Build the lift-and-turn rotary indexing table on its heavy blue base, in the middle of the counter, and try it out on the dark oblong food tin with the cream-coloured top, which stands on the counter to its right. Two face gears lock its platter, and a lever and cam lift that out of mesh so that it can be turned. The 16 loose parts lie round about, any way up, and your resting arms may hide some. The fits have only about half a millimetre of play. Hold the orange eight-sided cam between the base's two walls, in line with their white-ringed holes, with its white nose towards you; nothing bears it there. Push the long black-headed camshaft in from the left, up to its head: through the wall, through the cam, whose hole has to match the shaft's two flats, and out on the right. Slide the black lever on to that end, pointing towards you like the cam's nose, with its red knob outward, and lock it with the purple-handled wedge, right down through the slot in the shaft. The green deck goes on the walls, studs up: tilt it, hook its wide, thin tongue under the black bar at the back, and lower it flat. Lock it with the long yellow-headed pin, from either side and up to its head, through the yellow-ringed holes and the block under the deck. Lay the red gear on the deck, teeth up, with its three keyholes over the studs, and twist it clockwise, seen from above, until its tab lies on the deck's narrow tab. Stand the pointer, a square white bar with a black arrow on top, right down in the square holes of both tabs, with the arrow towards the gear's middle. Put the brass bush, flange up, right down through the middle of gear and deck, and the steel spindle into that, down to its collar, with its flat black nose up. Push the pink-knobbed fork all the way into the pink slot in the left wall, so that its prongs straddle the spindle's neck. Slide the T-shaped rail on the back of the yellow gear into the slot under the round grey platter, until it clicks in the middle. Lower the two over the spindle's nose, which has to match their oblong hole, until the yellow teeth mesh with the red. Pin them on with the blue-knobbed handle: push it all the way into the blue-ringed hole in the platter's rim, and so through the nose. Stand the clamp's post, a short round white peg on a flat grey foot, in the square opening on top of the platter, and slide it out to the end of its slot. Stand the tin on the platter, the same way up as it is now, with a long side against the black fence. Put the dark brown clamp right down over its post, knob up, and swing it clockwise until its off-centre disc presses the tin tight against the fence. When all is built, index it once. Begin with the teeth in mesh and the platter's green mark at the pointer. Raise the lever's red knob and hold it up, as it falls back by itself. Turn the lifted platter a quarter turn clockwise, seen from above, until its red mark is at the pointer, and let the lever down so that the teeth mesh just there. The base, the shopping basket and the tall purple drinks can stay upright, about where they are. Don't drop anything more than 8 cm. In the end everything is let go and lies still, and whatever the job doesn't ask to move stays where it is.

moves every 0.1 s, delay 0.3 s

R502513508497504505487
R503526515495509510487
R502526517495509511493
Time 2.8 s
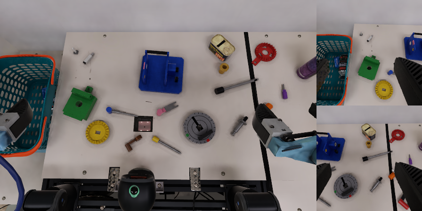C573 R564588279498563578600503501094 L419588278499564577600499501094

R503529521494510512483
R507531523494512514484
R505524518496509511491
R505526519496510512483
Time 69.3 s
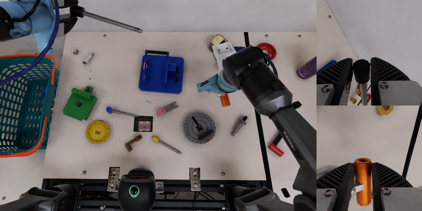C573 R550641313516596524596480517024 L446597341527565571530424558024

R479497514501484494490 L496551504484497495490
R486497510501488495490 L498541502487498496490
R486497510501488495490 L499542500488498497490
R483497512501487494490 L499544500487498497490
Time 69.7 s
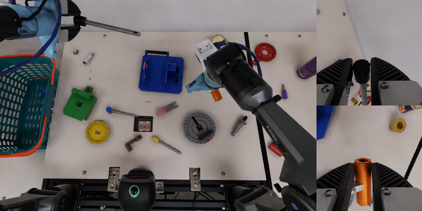C573 R542641316516595527592475531024 L444607343527571565524430567024

R479497515501485494490 L498550501486497497490
R485497511501488495490 L499541501488497497490
R486497510501488495490 L499542499487498497490
R484497511502487494490 L499544499487498497490
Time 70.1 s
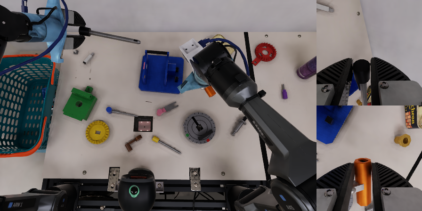C573 R534642320516594530584471545024 L442620343527579555521439576024

R479497514502485494490 L499549499486498496490
R484497511502489495490 L500539498488498497490
R484497512502489496490 L500541497488498497490
R483497513503487496490 L501544497487498497490
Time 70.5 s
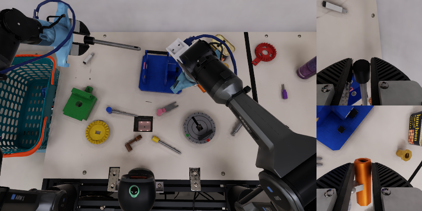C573 R528642323516593532576468556024 L441632344527584547518448583024

R479498515503484495490 L500550497486498497490
R483497512503488496490 L500540496488498497490
R482497514504488497490 L500539496489498497490
R480496515505486498490 L501540497488498497490
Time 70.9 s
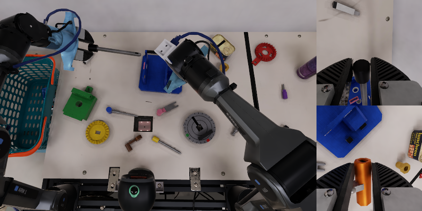C573 R521643326515593535567465565024 L441643344528588538516456589024

R476496517505484498490 L501547497487498497490
R481496514505487498490 L501537497489498498490
R476496517505485498490 L502522496493499498490
R470497520506481497490 L502508496496499498490
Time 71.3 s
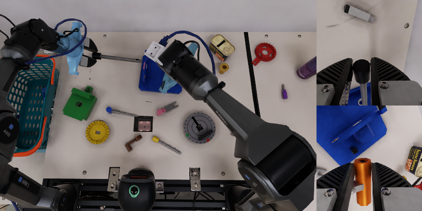C573 R516644328513592537559463572024 L440653344528591531514464592024

R463496523507476497490 L502503497497500498490
R462496522508476498490 L503503497497500498490
R472495518507482499490 L503503497497500498490
R476495516506485499490 L502504497
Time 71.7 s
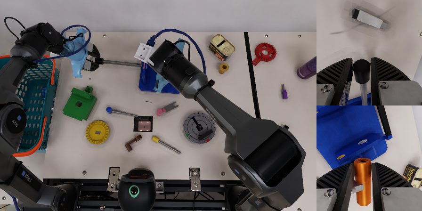C573 R506645332507590542543459580024 L440662344528593524513471595024

R479495514505487499490 L501504497
R480495513505487500490 L501503498
R481495511505489500490
R485494509504492501490
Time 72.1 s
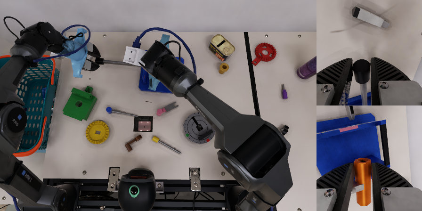C573 R497646336500588547526455585024 L440662343530593523512473595024

R488496507503494501490
R489497507503494501490
R489498507503495501490
R489499507504495501490
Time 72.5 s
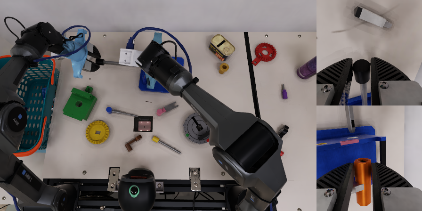C573 R492647338496587549517453586024 L440663343530593522512473596024

R489499507504495501490
R491497506503495501490
R494496504503496500490
R497496503502498500490
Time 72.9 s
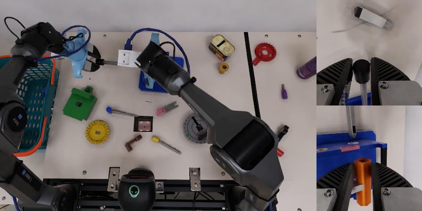C573 R490649339494587549513452587024 L440663343530593522512473596024

R497496503
R497496503
R497496503
R497496503
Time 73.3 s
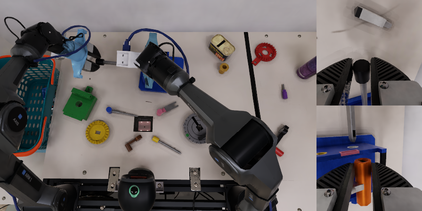C573 R489649340492586550511451586024 L440663343530593522512473596024

R498496502
R499496502
R499497502
R500498501
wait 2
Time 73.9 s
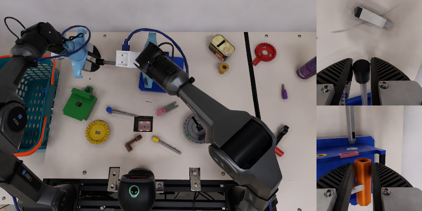C573 R488649340492586551511450586024 L440663343530593522512473596024

hold
R501495501502500500490
R502490503504501501490
R502495502503500501490
R501500500
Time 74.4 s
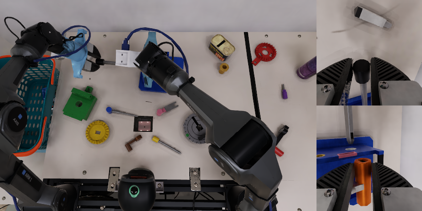C573 R488648341492585551510450586024 L440663343530593522512473596024

R500505498499500500490
R501508497
R501508497
R501510497
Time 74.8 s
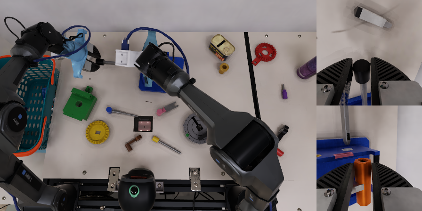C573 R488647341491584554510447584024 L440663343530593522512473596024

R501509498
R501507498
R501506498
R501505498
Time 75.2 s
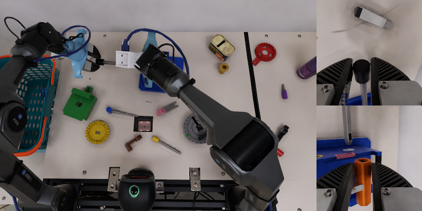C573 R488648341491584554509447584024 L440663343530593522512473596024

R502505498
R502505498
R502504499
R501503499
hold
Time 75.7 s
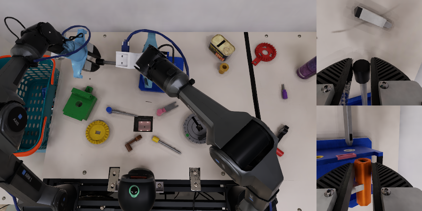C573 R488649341491584553509447584024 L440663343530593522512473596024

hold
hold
hold
R500503500
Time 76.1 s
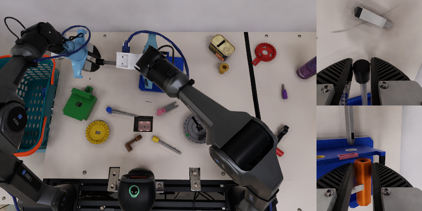C573 R488650341491584553510448585024 L440663343530593522512473596024

R500506500
R501507500
R502507501
R503507502
R504507503499501500490
R503507503
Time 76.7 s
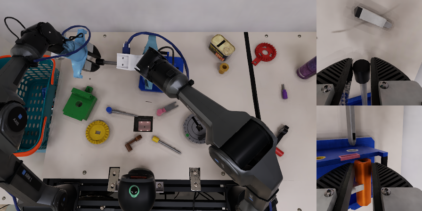C573 R488651341491584553510448585024 L440663343530593522512473596024

R503508503
R503506503
R503507502
R503508502
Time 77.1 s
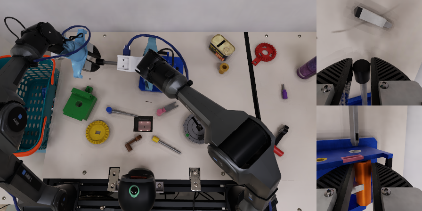C573 R488653340491585552509448585024 L440663343530593522512473596024

R503507502
R503507503
R504508503
R504506503
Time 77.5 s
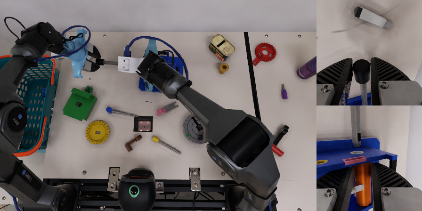C573 R488656341491585552510449585024 L440663343530593522512473596024

R504507503
R504508502
R504507502
R502505501
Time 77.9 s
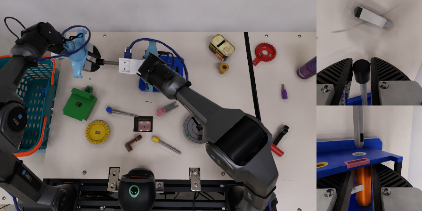C573 R488658341491585552510449585024 L440663343530593522512473596024

R500502500
hold
hold
R502500500
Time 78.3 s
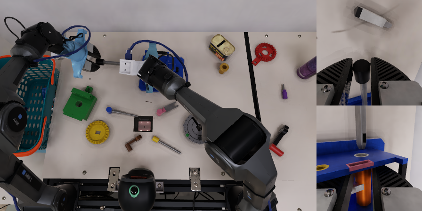C573 R488660341491585552510449585024 L440663343530593522512473596024

R502500500
R502500501
hold
L502500499500500501490
L504501498499501503490
L506501497499501503490
L508500497499502503490
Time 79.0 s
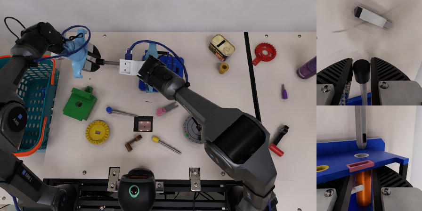C573 R488661341491585552510449585024 L440663343530593522512473596024

L506499498499501501490
L503498500500500499490
L501501500500500500490
L501503499500500502490
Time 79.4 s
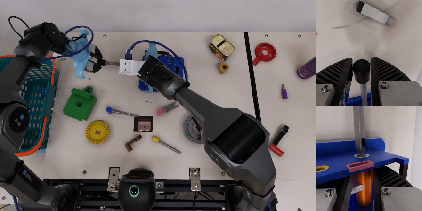C573 R488661341491585552510449585024 L442663342529593521512475596024

L503501500500500501490
L505498500500500500490
L504498500
L502498500
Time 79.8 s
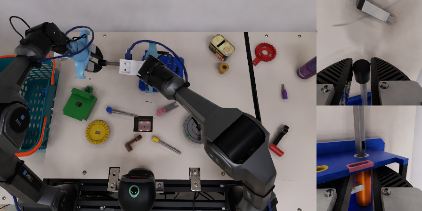C573 R488660341491585552510449585024 L442663342529593521511475596024

L502498501
L502498501
L502498501
L502499500
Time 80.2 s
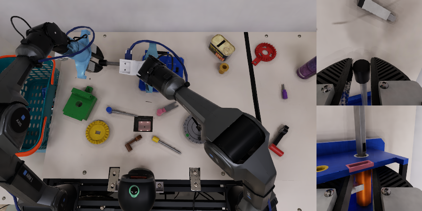C573 R488660341491585552510449585024 L443663342529593521511475596024

hold
hold
hold
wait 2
L500500499499501501490
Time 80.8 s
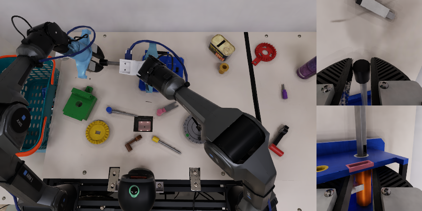C573 R488660341491585552510449585024 L444663342529593521511475596024

L501501498499502502490
L502501501
L503501503501500501490
L505503501
L506505498500500500490
L507506497499500500490
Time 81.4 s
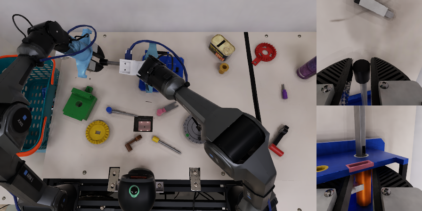C573 R488660341491585552510449585024 L444662342528594521513475596024

L506506496
L505504497
L506502497500500501490
L507499498
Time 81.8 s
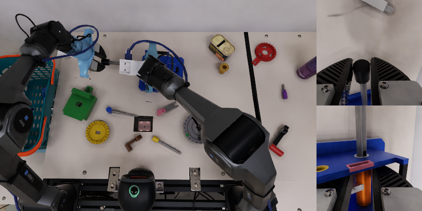C573 R488660341491585552510449585024 L446662342528594521513475596024

L509498498501500500490
L510498498
L509498498
L508498498
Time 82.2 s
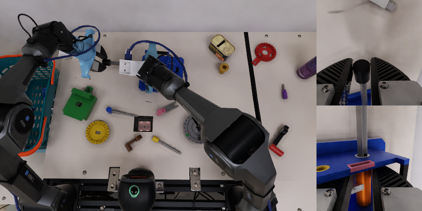C573 R488661341491585552510449585024 L447662342528594520512476596024

L508497500
L508495501502500500490
L509494503503501500490
L507493503503501500490
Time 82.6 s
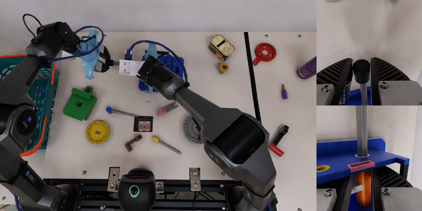C573 R488661341491585552510449585024 L450662342528594520512476596024

L508496503503501500490
L510498502
L511500502502500500490
L511502501
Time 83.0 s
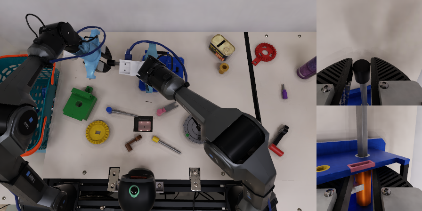C573 R488661341491585552510449585024 L451662342528594520512476596024

L513502501
L515502501
L515501500
L515502498500500498490
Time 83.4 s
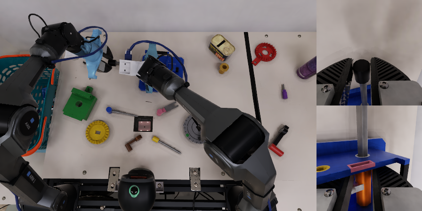C573 R488661341491585552510449585024 L452662342527594521512475596024

L515502496499500497490
L514501496499501497490
L513501497
L511501497
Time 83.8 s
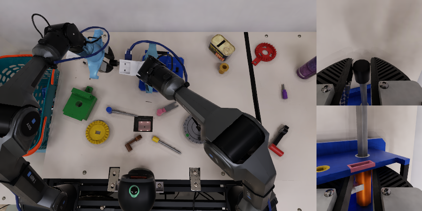C573 R488661341491585552510449585024 L454662341526594521512475596024

L510501497
L509501498
L509501498
L509501498
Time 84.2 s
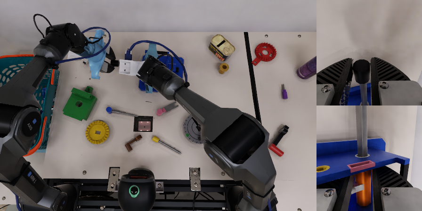C573 R488661341491585552510449585024 L455662341527594521512476596024

L508501498
L505500498
L502500498
hold
hold
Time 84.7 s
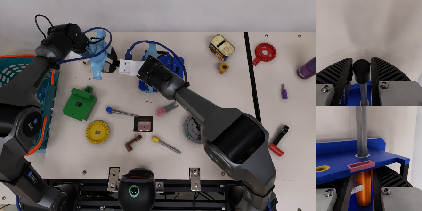C573 R488661341491585552510449585024 L457662341528594520512475596024

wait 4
R500500500500499500514
R500500500500499500506
hold
R497501498 L497500500
R498501498 L497500500
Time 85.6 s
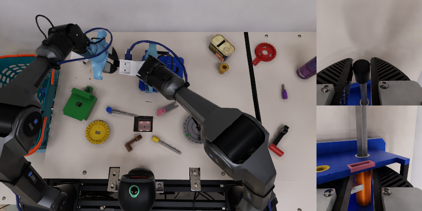C573 R488660341491585552510449585029 L457662341529594520512476596024

R498501498 L497500500
R498501498 L497500501
R498501498 L498500501
R498501498 L498500501
R498501499 L498500501
R498501499 L498500501
L498500501
L498500501
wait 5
R503485491499501501500
R506470482
R516461477498506504500
R524460476497511507500
